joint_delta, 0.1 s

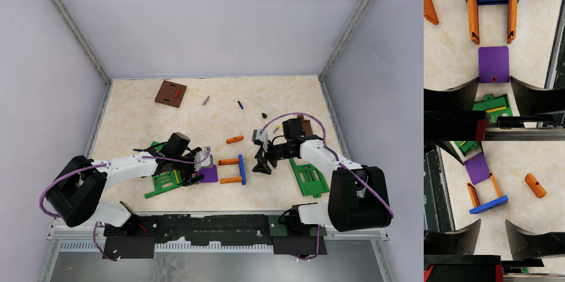R joints 6 79 39 -33 -50 -56, 226 -169 73, 10 79 -60, 95 -26 -19, 60. L joints -40 86 38 -10 27 38, 202 61 34, 6 -66 -75, -100 -8 -1, 77. Camera -108 -19 862, 48 3 -88, 0 -100 -3

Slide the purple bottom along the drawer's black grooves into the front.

R463611499473362234501 L500500500500500500488
